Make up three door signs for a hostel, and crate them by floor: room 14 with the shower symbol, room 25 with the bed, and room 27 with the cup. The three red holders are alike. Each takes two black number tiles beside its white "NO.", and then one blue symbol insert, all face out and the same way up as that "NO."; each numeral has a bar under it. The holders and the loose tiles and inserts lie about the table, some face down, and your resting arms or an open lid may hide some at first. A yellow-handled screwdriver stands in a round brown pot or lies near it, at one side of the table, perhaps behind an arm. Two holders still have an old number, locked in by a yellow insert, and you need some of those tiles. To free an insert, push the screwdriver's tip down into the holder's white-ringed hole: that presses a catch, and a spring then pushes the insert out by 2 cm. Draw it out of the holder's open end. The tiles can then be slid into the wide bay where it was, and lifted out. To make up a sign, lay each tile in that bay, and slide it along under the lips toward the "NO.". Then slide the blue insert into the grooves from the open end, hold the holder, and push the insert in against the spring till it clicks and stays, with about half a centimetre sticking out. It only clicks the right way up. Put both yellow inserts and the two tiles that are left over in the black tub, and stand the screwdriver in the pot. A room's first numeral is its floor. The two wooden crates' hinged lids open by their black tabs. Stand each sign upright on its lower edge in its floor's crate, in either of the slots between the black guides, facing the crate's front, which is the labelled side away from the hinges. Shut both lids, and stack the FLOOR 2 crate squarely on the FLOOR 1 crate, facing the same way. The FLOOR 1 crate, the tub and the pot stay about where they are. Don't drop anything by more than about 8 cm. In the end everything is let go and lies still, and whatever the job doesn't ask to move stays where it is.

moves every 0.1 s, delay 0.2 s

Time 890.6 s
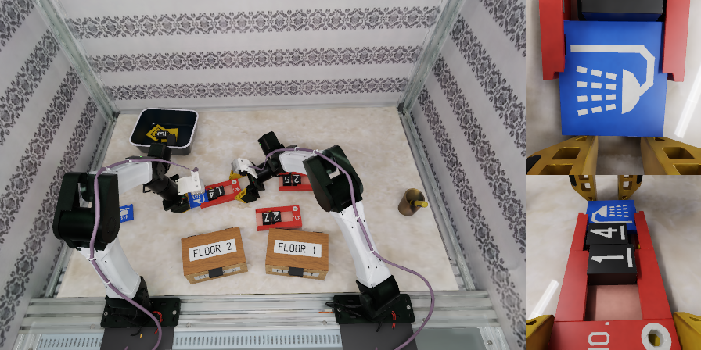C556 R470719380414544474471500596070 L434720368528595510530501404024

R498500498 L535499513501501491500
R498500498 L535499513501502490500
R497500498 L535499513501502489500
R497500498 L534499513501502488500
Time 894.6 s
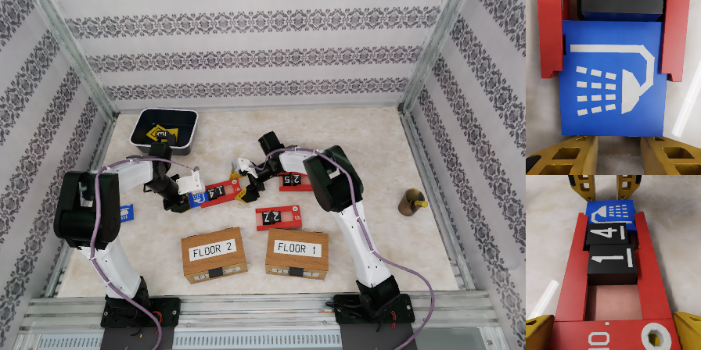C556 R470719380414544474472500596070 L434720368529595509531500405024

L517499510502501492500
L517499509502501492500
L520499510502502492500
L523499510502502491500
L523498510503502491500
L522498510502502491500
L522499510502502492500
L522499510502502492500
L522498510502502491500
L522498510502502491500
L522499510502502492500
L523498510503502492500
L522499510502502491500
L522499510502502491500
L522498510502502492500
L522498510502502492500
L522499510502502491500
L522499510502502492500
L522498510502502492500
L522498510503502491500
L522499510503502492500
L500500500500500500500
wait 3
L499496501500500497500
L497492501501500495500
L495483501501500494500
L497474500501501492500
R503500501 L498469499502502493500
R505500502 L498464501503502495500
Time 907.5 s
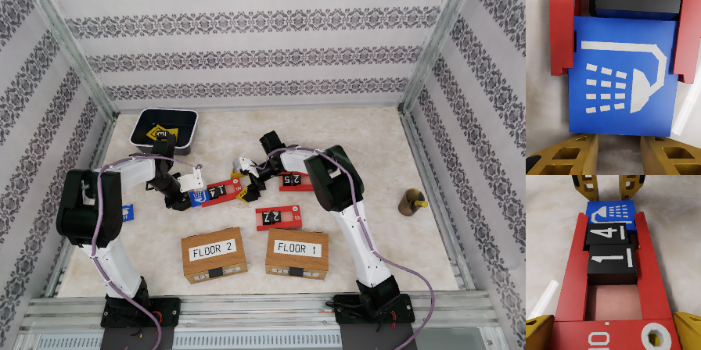C556 R470719380414544475472500596070 L434720369526596509533500405024

R496500497 L519498502502504489500
R496500497 L519498502502504489500
R496500496 L519498502502504489500
R496500496 L519498502502504489500
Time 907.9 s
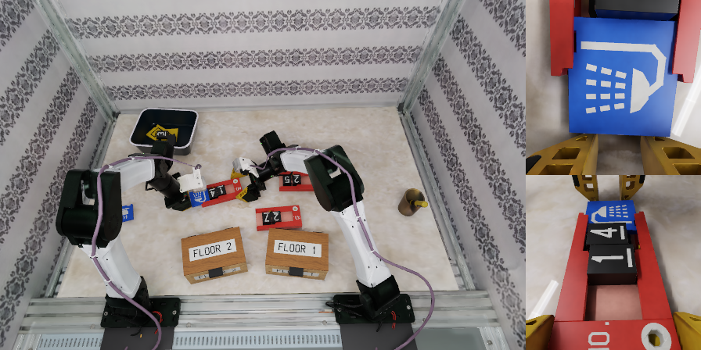C556 R470719380414544475472500596070 L434720369527596509532500405024

R496500496 L519498502502504490500
R496500496 L519498502502503490500
R496500497 L519498502502503490500
R496500496 L519499502502504490500
R496500497 L519499502502504490500
R496500497 L519499502502504490500
R496500496 L522498502502504490500
R496500497 L525498503502504490500
R496500497 L524498503502504490500
R496500496 L524498503502504490500
R496500497 L524498503502504490500
R496500497 L524498503502504490500
R496500497 L524498503502505490500
R496500497 L524498503502504490500
R496500497 L524498503502504490500
R496500496 L524498503502504490500
R496500497 L524498503502504490500
R496500496 L524498503502504490500
R496500497 L524498503502504490500
R496500496 L524498503502504490500
R496500496 L524498503502504490500
R496500497 L524498503502504490500
R496500496 L524498503502504490500
R496500496 L524498503502504490500
R496500496 L524498503502504490500
R496500496 L500500500500500500500
R496500496
R496500497
R496500497
R496500497 L499496499500501497500
R496500497 L497493498501502495500
R496500496 L494484496501503492500
R497500497 L495475493502504490500
L497469493502504490500
R504500501 L499463494503504492500
R506500504 L502468496503503494500
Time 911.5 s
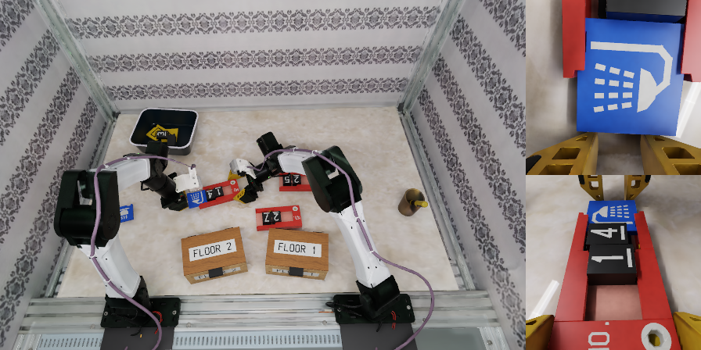C556 R468719378414544473470500596070 L431719369531595509531499405024

R507500504 L502473498502502496500
R507500504 L499478500502501497500
R507500504 L499480501502501498500
R506500504 L498480502503501498500
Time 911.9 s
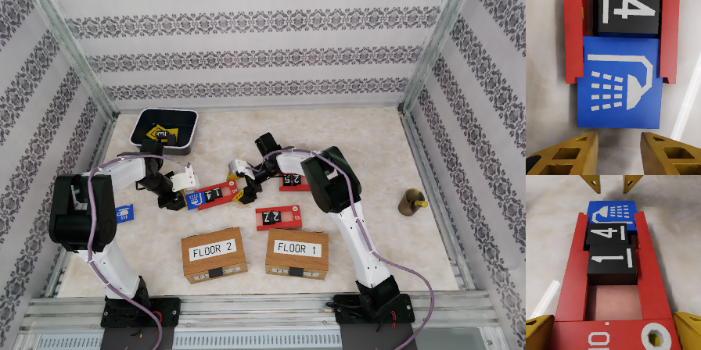C556 R467719378414544473470500595070 L432716367534594509530498404024

R504500503 L498480502503501498500
R504500503 L498482503503501498500
R504500503 L499488501
R504500502 L500496499
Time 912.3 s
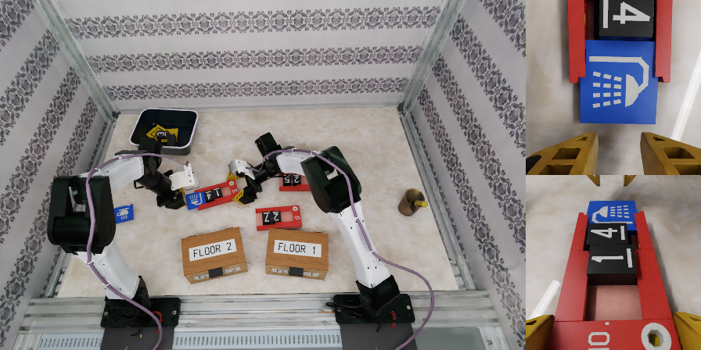C556 R467719378414544473470500595070 L432713368535593510529499404024

R503500502 L500501498
hold
hold
hold
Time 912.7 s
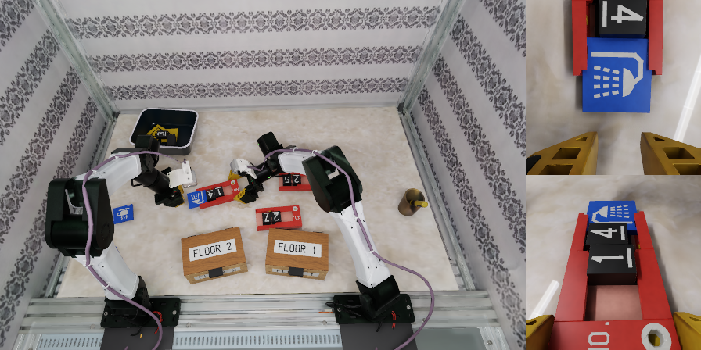C556 R469719379414544474471500596070 L432710368536593510528499404024

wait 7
L499501501
L498501501500499501500
hold
hold
hold
hold
hold
L493508499
L487514497
L487516496
L494521494
L502523493498503501500
L505524494498503501500
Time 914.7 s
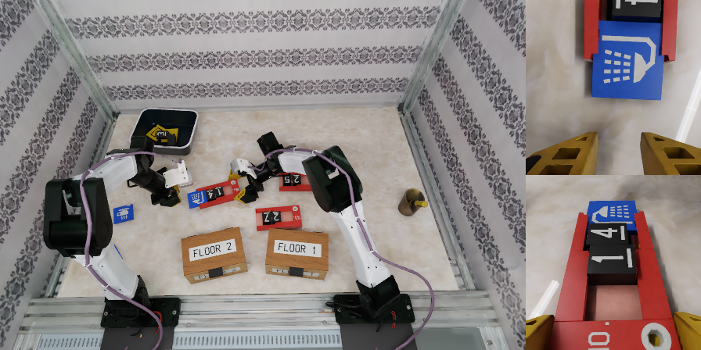C556 R469719379414543474471500596070 L429711369536592513531501405024

L505521494498503501500
L506518494498502501500
L508517494498502501500
L510518493497502501500
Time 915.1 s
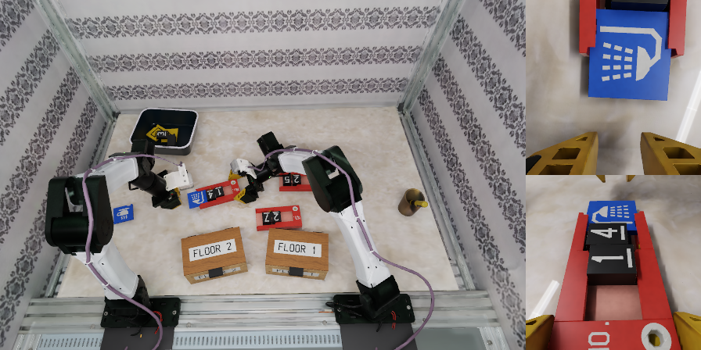C556 R469719379414543474471500596070 L428715369536592513531501405024

L510520493497502501500
L509519493496501501500
L506517492496500501500
L504514491496500501500
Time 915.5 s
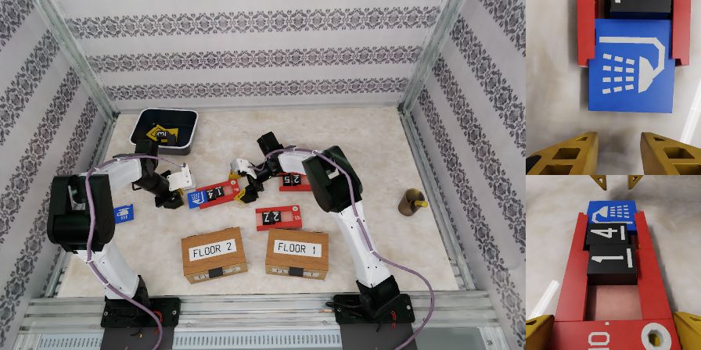C556 R469719379414543474471500596070 L431717370536592513528502404024

L503512491497500501500
L503512490496500501500
L503512490496500501500
L502510492497500501500
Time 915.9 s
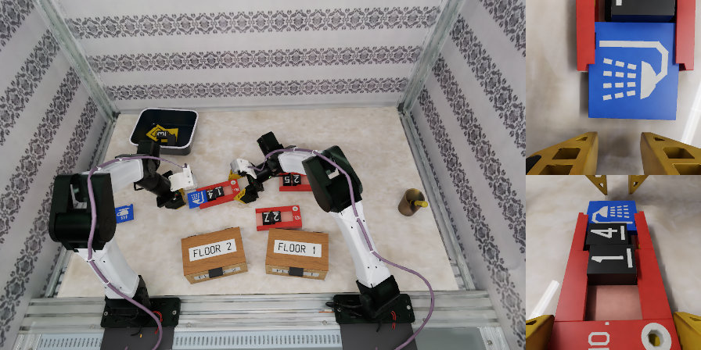C556 R469719379414543474471500596070 L431717370536592513528502404024

L501507495
L499504498
hold
hold
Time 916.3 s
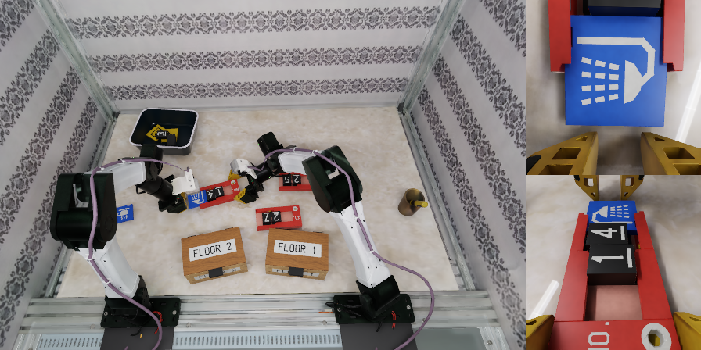C556 R469719379414543474471500596070 L432720367536593510528499404024

hold
hold
hold
hold
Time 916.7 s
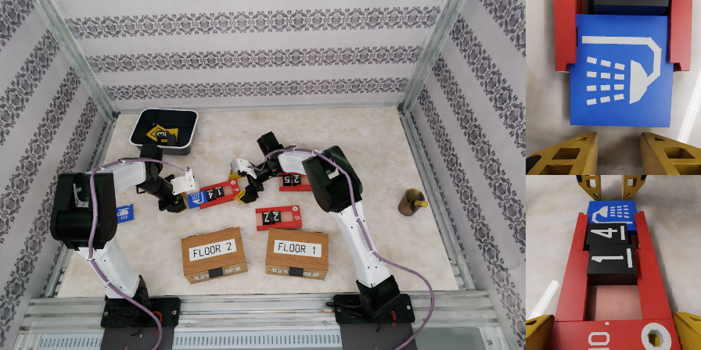C556 R469719379414543474471500596070 L432720368535593511528500404024

L506501501
L512502503
L518501505
L521501507
L523501506
L526501507
R498500499 L525501506499501495500
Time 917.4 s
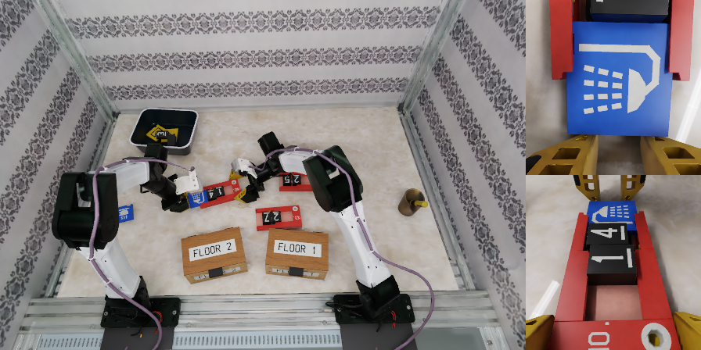C556 R469719379414543474471500596070 L434720368532594511529501404024

R497500498 L527500507500502493500
R496500497 L530500507500502492500
R496500497 L532500507500503492500
R496500497 L534499508500503491500
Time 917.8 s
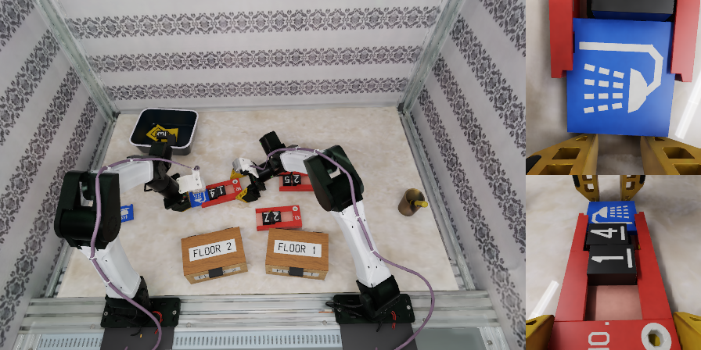C556 R470719380413543474471500596070 L434720369528595510531501405024

R495500497 L537499509501503490500
R494500496 L539499509501503489500
R493500495 L538499508501504489500
R493500495 L537499508501504488500
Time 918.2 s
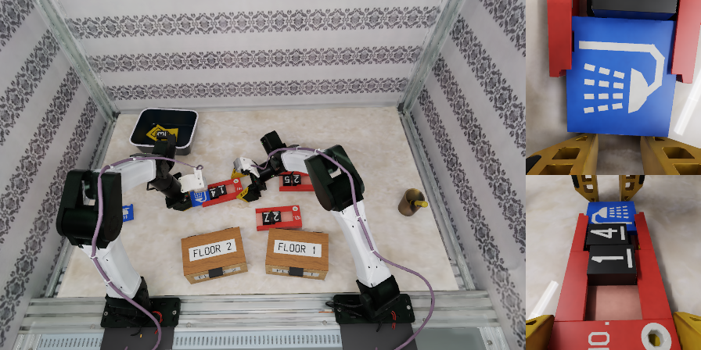C556 R471719381413543475472500596070 L435720369525596510532501405024

R493500495 L537499507502504487500
R492500495 L537499507502504486500
R492500495 L537499507502505486500
R492500495 L537499507502505486500
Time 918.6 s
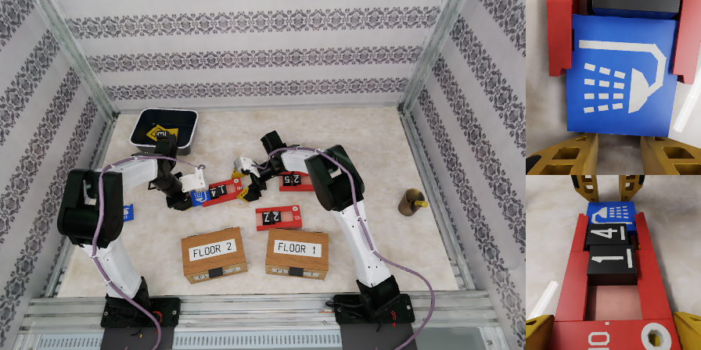C556 R471719381413543475472500596070 L435720370523597509533501406024

R492500495 L537499508502505486500
R492500495 L537499508502505486500
R492500495 L537499507502505486500
R492500495 L537499507502505486500
R492500495 L537499507502505486500
R492500495 L537499508502505486500
R492500495 L537499507502505486500
R492500495 L500500500500500500500
R492500495
R492500495
R492500495 L502500500
R493500495 L504500501500501497500
R493500495 L506500501501501495500
R493500495 L510499502501502492500
R493500495 L513499502501503490500
R493500495 L514499502501503489500
R493500495 L517499502502504488500
R493500495 L520498503502505486500
R493500495 L520498503502505487500
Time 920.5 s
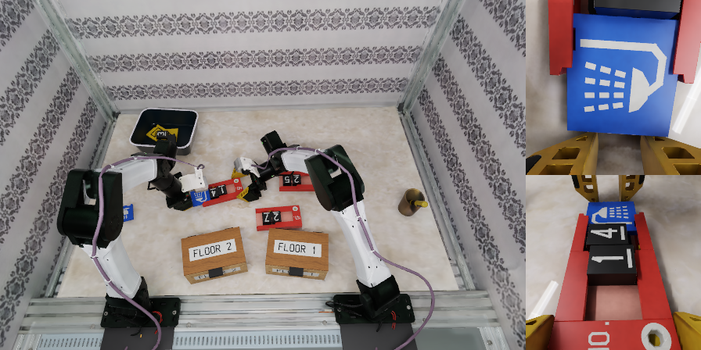C556 R471719381413543475472500596070 L435720370525596509533501406024

R493500495 L520498503502505488500
R493500495 L519498503502505488500
R494500496 L519498503502504488500
R494500496 L519498503502504488500
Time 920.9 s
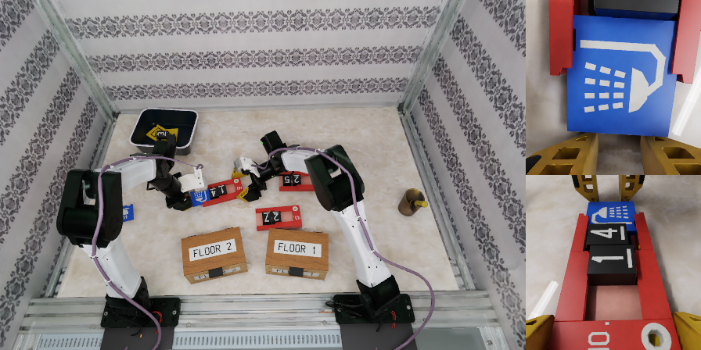C556 R471719381413543475472500596070 L435720370526596509533501406024

R494500496 L519498503502504489500
R494500496 L519498503502504489500
R494500496 L519498503502504489500
R494500496 L519498503502504489500
R494500496 L519498503502504489500
R494500496 L519498503502504489500
R494500496 L519498503502504489500
R494500496 L519498503502504489500
R494500496 L519498503502504489500
R494500496 L519498503502504489500
R494500496 L519498503502504489500
R494500496 L519498503502504489500
R494500496 L522498503502505489500
R494500496 L525498503502505489500
R494500496 L524498503502505489500
R494500496 L524498503502505489500
R494500496 L524498503502505489500
R494500496 L524498503502505489500
R494500496 L524498503502505489500
R494500496 L524498503502505489500
R494500496 L524498503502505489500
R494500496 L524498503502505489500
R494500496 L524498503502505489500
R494500496 L524498503502505489500
R494500496 L524498503502505489500
R494500496 L524498503502505489500
R494500496 L524498503502505489500
R494500496 L524498503502505489500
R494500496 L524498503502505489500
R494500496 L524498503502505489500
R494500496 L524498503502505489500
R494500496 L500500500500500500500
R494500496
R494500496
R494500496
R494500496 L498496499501501497500
R494500496 L496493498501502495500
R494500496 L493484495501503492500
R495500496 L493475493502505489500
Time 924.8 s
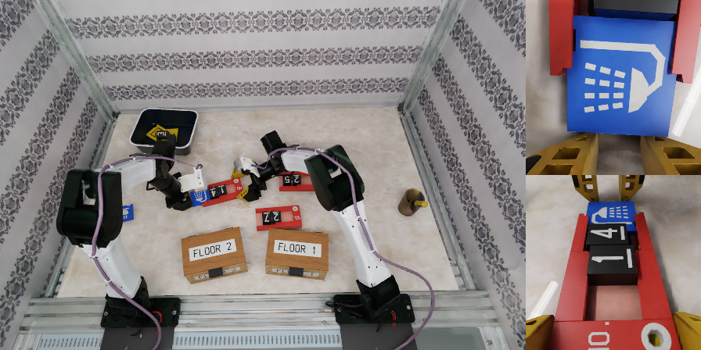C556 R471719381413543475472500596070 L435720370526596510533500406024

R498500498 L496469494503505490500
R503500503 L500463495503505491500
R507500507 L504468497503505493500
R509500509 L504474499503504494500
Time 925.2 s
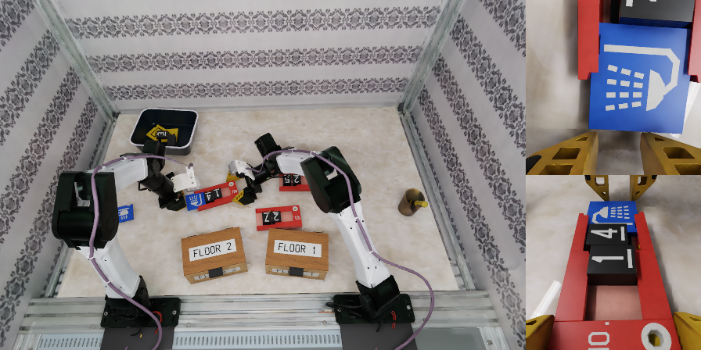C556 R467719377414543472469500595070 L431718368530595509532499405024

R508500509 L503478503504503495500
R507500507 L502478505505502495500
R506499507 L502478505505502496500
R506499506 L502478505505502496500
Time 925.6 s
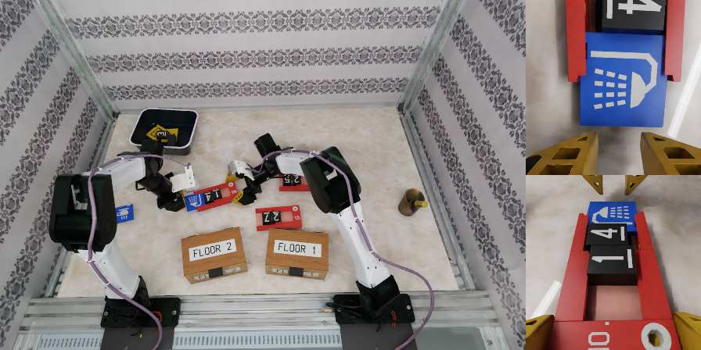C556 R467719377414543472469500595070 L431716367532594507530497405024

R505499506 L502481505504502496500
R504500505 L502488504503501497500
R502500503 L501496501
hold
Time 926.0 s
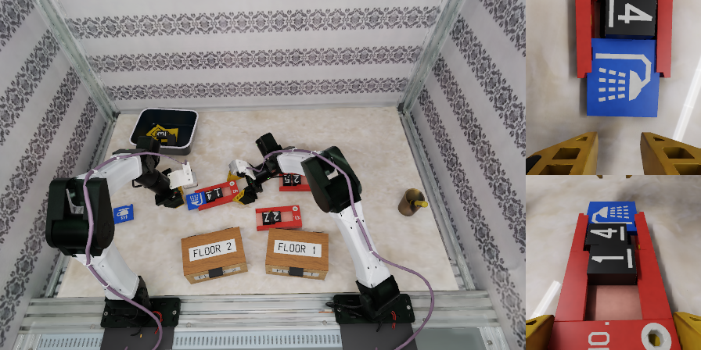C556 R468719378414543473470500595070 L432711368536593511529500404024

hold
hold
hold
hold
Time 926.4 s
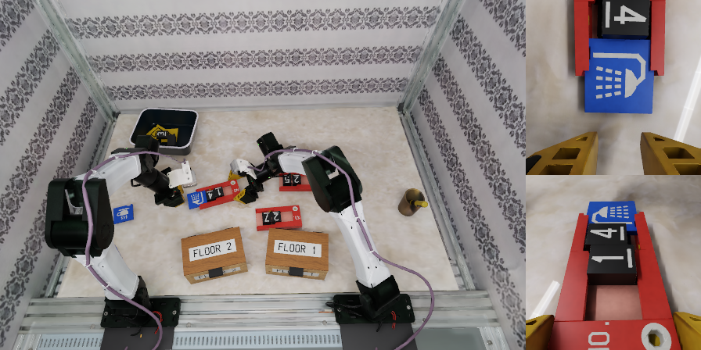C556 R469719379414543473471500596070 L432711368536593511529500404024

L499501500
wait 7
L494506499
L490511497
L488517496
L490522495
L495519497
L502518499
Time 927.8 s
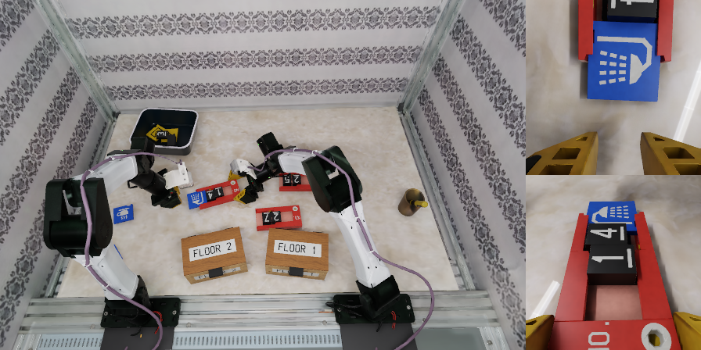C556 R469719379414543473471500596070 L428713367536593511530500405024

L507518500
L510519499498502501500
L509519499
L511519498497502501500
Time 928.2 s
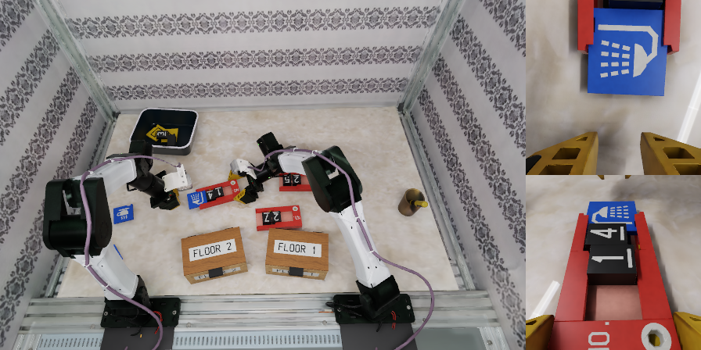C556 R469719379414543473471500596070 L428714368536592513530502405024

L510519498
L510519498497500501500
L508519497497499501500
L506517496496499501500
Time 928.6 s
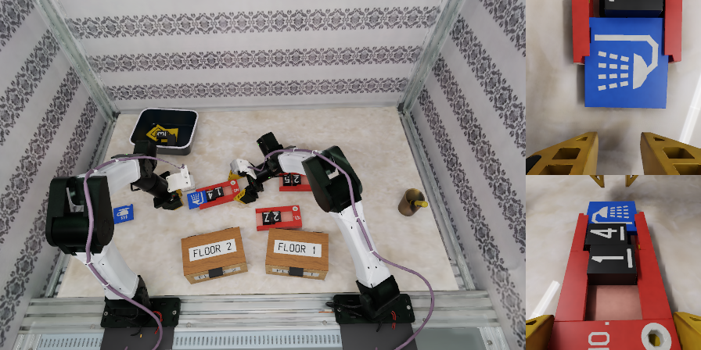C556 R469719379414543473471500596070 L430716368536592512528502404024

L504516496496499501500
L503515496496499501500
L503514496496499501500
L503514496497499501500
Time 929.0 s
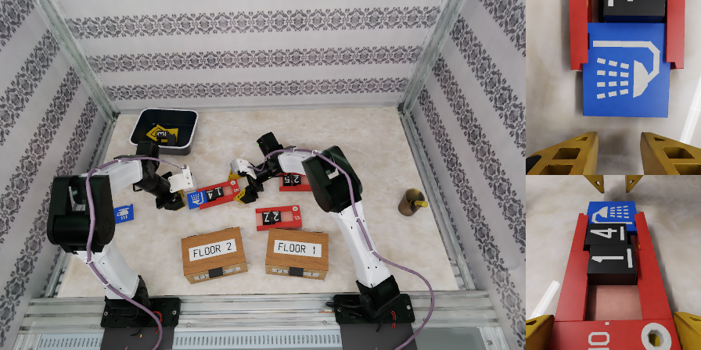C556 R469719379414543473471500596070 L431717369536592512528502404024

L502512496497499501500
L501508497
L499503500
L499501500
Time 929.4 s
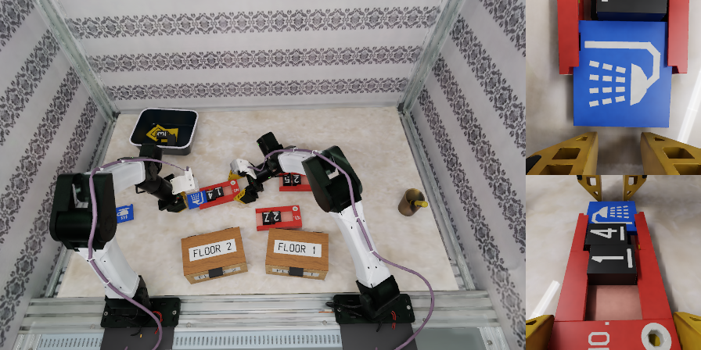C556 R469719379414543473471500596070 L432720368536593510529499404024

L499501499
hold
hold
hold
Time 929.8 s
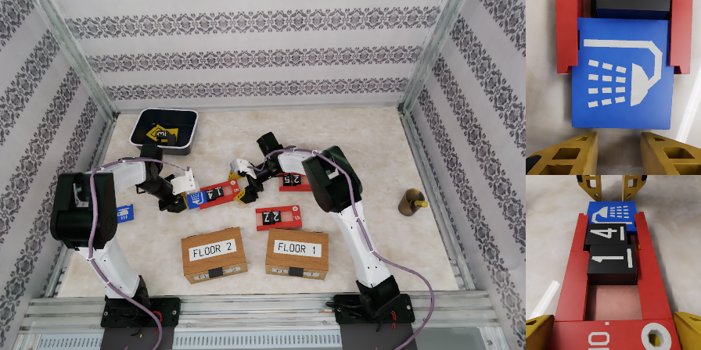C556 R469719379414543473471500596070 L432720368536593511529500404024

hold
L499491496498500499500
L497482493497499499500
L507472500499499496500
L516463508503499492500
L529462518508499488532
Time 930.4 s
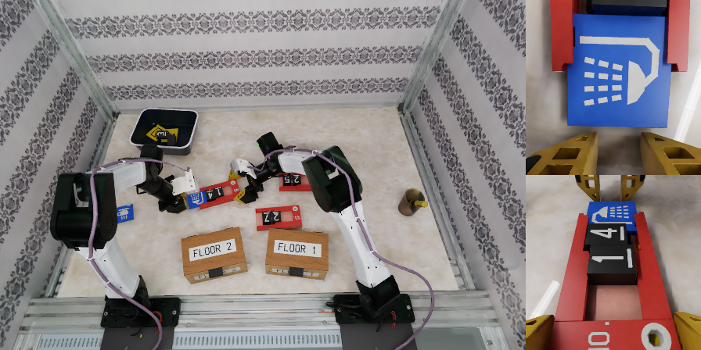C556 R469719379414543473471500596070 L432720367535593509529498404024

L540464523510499484532
L538470521510499484517
L536473522510499485500
L533476522510499486500
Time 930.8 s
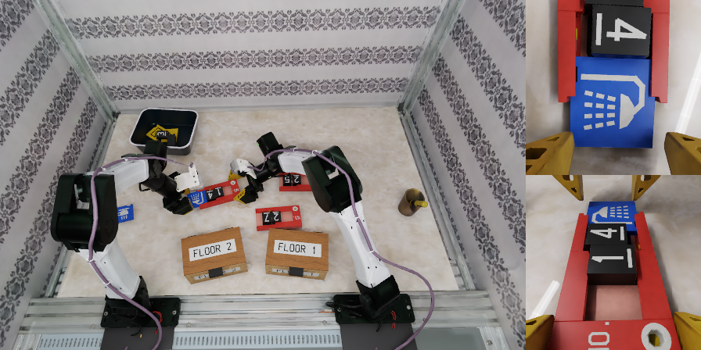C556 R469719379414543473471500596070 L440716368542590510530497405055

L530478519509500487500
L525484515507501489500
L520490512505501492500
L517495509504501494500
